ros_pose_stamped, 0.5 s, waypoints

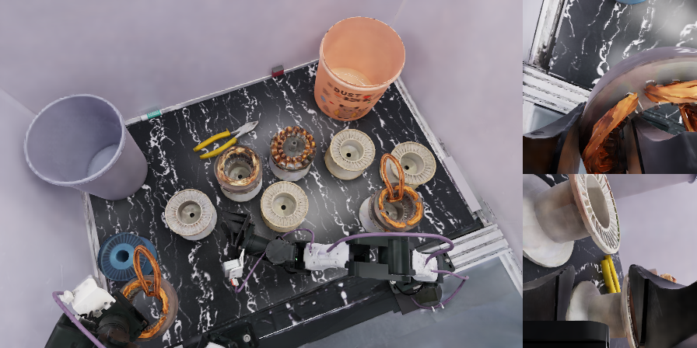R 309 186 101, 63 77 -4, 31 -20 93, 53. L 147 444 225, 40 17 -90, 40 -92 0, 35. Camera 122 145 1045, 29 -11 -95, -33 -94 0
right_pose: {position: {x: 0.3089, y: 0.1857, z: 0.1007}, orientation: {x: 0.367, y: 0.622, z: 0.683, w: 0.104}}
right_gripper: {position: 0.0531}
left_pose: {position: {x: 0.1469, y: 0.4440, z: 0.2254}, orientation: {x: -0.955, y: -0.197, z: -0.216, w: 0.043}}
left_gripper: {position: 0.0354}

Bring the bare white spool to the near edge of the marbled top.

right_pose: {position: {x: 0.3093, y: 0.1894, z: 0.1035}, orientation: {x: 0.355, y: 0.622, z: 0.690, w: 0.108}}
right_gripper: {position: 0.0520}
left_pose: {position: {x: 0.1473, y: 0.4437, z: 0.2256}, orientation: {x: -0.956, y: -0.194, z: -0.215, w: 0.045}}
left_gripper: {position: 0.0000}
